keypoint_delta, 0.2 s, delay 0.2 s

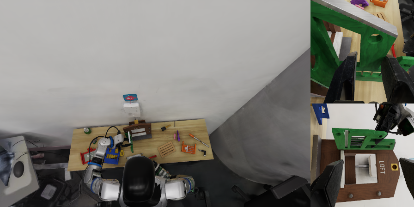R -54 1094 143, -77 -16 61, 6 -98 -19, 64. L -138 1050 226, 86 50 15, 17 -1 -98, 24. Camera 1205, 2 90 43, 100 -2 0

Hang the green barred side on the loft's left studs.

R500500500500504501500495500 L498498501494502527502501479
